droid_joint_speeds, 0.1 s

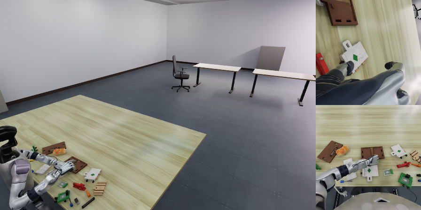R joints 27 -24 -31 -37 -43 -12 4, 244 -251 216, 73 29 -62, 68 -20 71, 46, tips -1 66 137, 1 126 134, -11 81 86, -26 81 86, -39 85 77. L joints -36 30 -68 14 98 -9 5, 289 -8 12, 51 4 -86, 8 -100 0, 41, tips 0 70 136, 0 126 135, 12 82 88, 27 82 88, 40 86 79. Camera -206 -1270 1109, 76 50 -41, 55 -84 0

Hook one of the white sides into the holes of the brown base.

[0.00, 0.00, 0.00, 0.00, 0.00, 0.00, 0.00, 0.51, 0.000, 0.000, 0.000, 0.000, 0.000, 0.000, 0.000, 0.000, 0.000, 0.000, 0.000, 0.000, 0.000, 0.000, 0.000, 0.12, -0.11, 0.08, -0.10, 0.01, 0.14, -0.37, 1.00, 0.000, 0.000, 0.000, 0.000, 0.000, 0.000, 0.000, 0.000, 0.000, 0.000, 0.000, 0.000, 0.000, 0.000, 0.000]
